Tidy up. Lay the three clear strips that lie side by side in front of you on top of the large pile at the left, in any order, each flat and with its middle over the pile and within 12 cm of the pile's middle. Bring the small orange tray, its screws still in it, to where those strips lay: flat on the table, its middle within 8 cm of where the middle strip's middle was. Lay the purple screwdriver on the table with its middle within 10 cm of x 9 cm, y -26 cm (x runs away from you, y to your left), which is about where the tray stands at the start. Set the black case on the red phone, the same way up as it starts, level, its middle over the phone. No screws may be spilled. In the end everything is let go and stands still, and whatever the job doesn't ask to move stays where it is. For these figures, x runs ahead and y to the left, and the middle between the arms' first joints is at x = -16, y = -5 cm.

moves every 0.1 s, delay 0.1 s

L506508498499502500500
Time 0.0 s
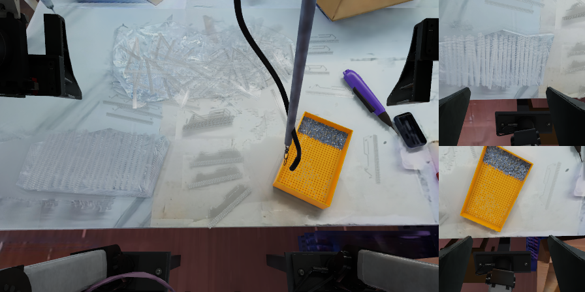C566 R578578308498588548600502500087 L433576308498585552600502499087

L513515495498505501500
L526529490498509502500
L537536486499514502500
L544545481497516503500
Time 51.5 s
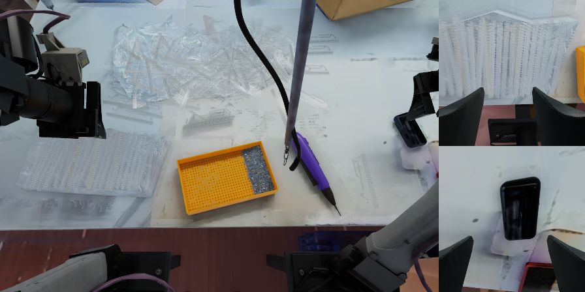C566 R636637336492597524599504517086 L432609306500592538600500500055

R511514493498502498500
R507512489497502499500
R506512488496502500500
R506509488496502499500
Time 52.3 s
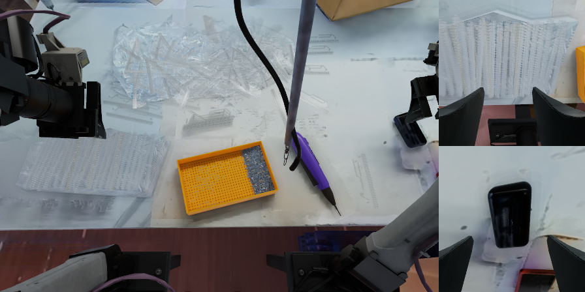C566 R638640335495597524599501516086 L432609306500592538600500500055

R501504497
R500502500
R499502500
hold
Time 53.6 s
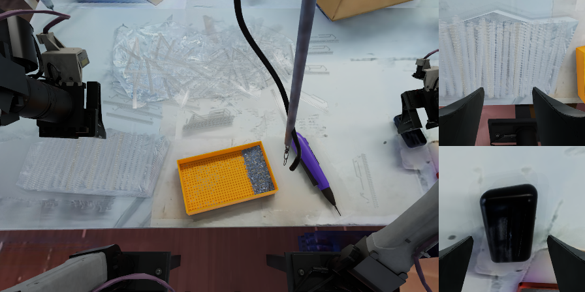C566 R639650333494598521598502519086 L432609306500592538600500500055

R500504500
hold
hold
hold
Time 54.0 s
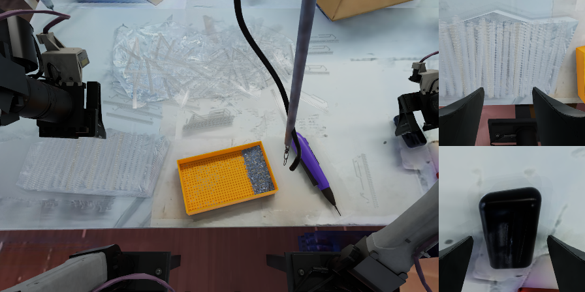C566 R639652333494598521598501520086 L432609306500592538600500500055

hold
R500498500501500500460
R500498501501500500460
R500498500501500500471
R500497501501500500484
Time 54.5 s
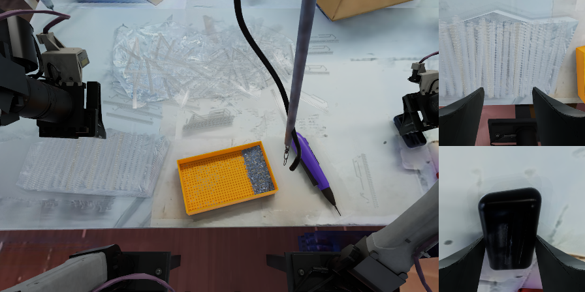C566 R639653333494598521598501520056 L432609306500592538600500500055

R500497501501501500484
R500497501501500500484
R500497501
R500498501
R500497501
R500497501
R500498501
R500498501
R500498501
R500498501
R500498500
R500498500
R500498501
R500498501
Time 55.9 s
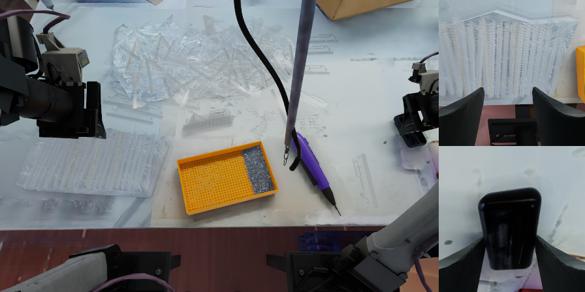C566 R639653333494597522598502520056 L432609306500592538600500500055

R500498501
R500498501
hold
R500498501
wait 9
R500487500
R501476499
R508466487501501499490
R518459478504503497490
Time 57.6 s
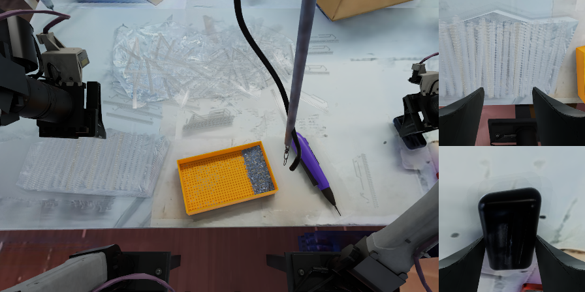C566 R637651331492598519598505520056 L432609306500592538600500500055

R526468462504504497490
R528482449502504498490
R524499441499503500490
R521508441498502501490
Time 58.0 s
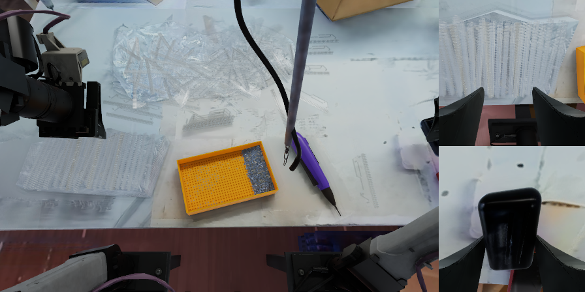C566 R645639319496597524599501514056 L432609306500592538600500500055

R520508442498501501490
R521504444499501500490
R522502444500501499490
R521502444500501499490
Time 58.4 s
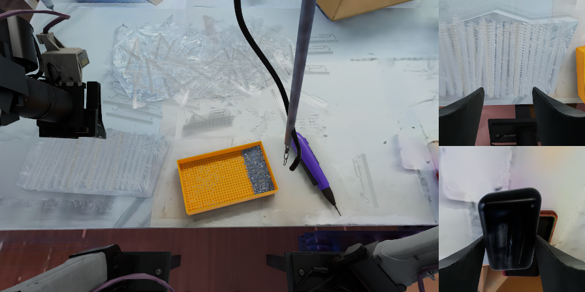C566 R652641299496597522600503508056 L432609306500592538600500500055

R518509451
R514514459500500500490
R507520476
R501522488
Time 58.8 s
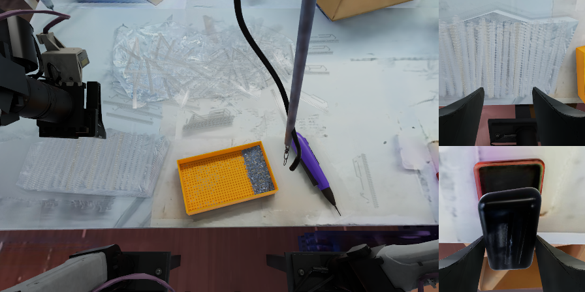C566 R659642284498597523600501505056 L432609306500592538600500500055

R498521496
R496522497
R496518496
R496515496499499503490
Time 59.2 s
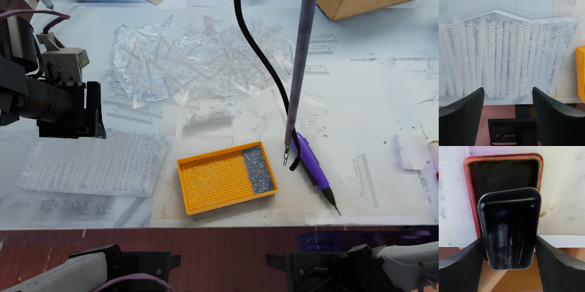C566 R660646282499597524600499506056 L432609306500592538600500500055

R496513496499499503490
R496513496499499503490
R496513496498500503490
R497512496498500503490
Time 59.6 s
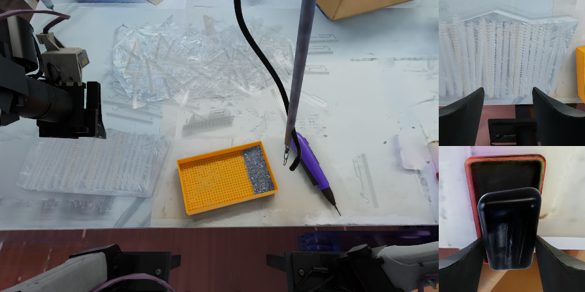C566 R660646282499597524600500507056 L432609306500592538600500500055

R498511496
R498511496
R498510497
R498508498
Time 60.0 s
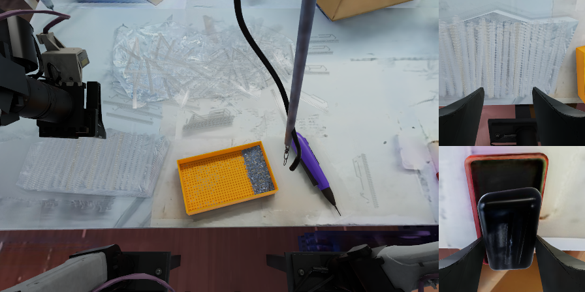C566 R660647282498597524600501507056 L432609306500592538600500500055

R499504499
hold
hold
R500500499500500500526
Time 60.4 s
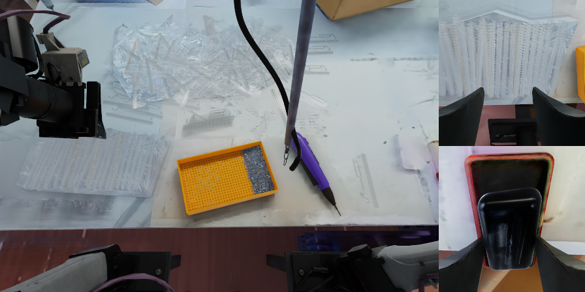C566 R659649282496597523600502507056 L432609306500592538600500500055

R500500499500500500526
R500500500500500500520
hold
hold
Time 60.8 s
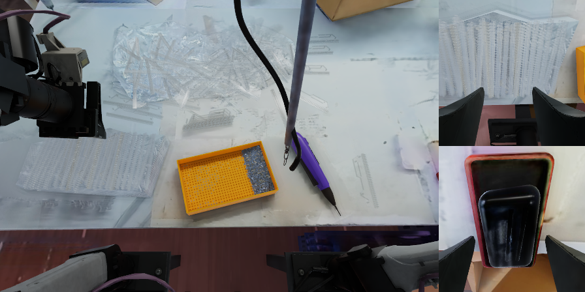C566 R659649282496597523600502507081 L432609306500592538600500500055

hold
R500489500
R500478500
R500457500503500497500
R505436502508500493500
R505427503515501489500
R505423505522500485500
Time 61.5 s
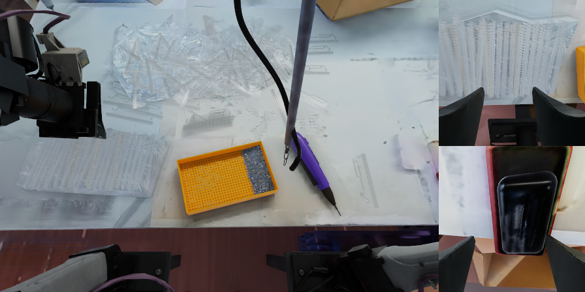C566 R656643279492597522600507506081 L432609306500592538600500500055

R502436506521500487500
R495453507517498491500
R492474507511498497500
R493485507507498499500
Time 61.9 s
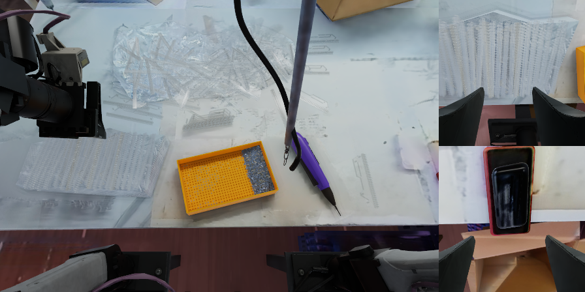C566 R657626279503592538600494505081 L432609306500592538600500500055

R495487505505499499500
R495488504504499499500
R495488503503499498500
R495488503503499498500
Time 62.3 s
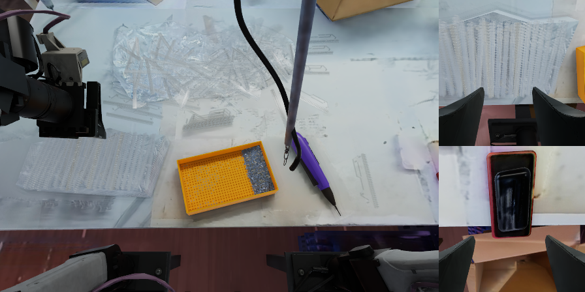C566 R657626280503591541600495506081 L432609306500592538600500500055

R497488502503499498500
R498490502
R500495502
R501498501
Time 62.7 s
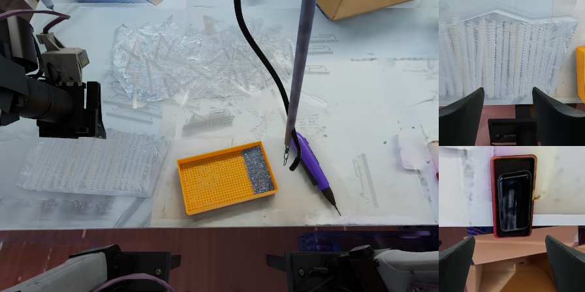C566 R656623280503590543600493506081 L432609306500592538600500500055

hold
hold
hold
hold
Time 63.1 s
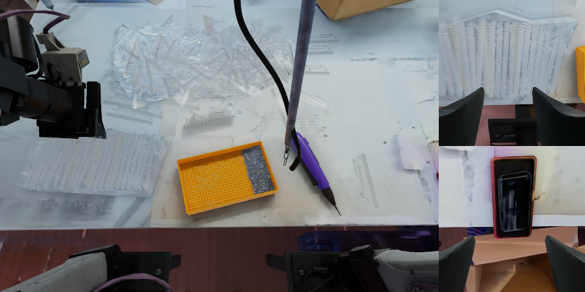C566 R655623280503590543600493506081 L432609306500592538600500500055

hold
hold
hold
hold
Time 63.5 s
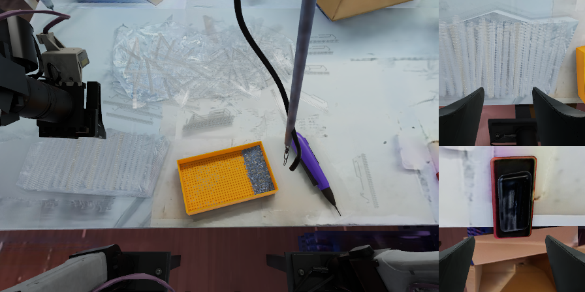C566 R655623280503590543600493506081 L432609306500592538600500500055

hold
hold
hold
hold
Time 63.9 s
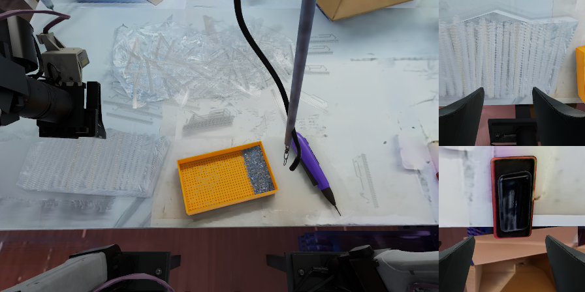C566 R655623280503590543600493506081 L432609306500592538600500500055

done
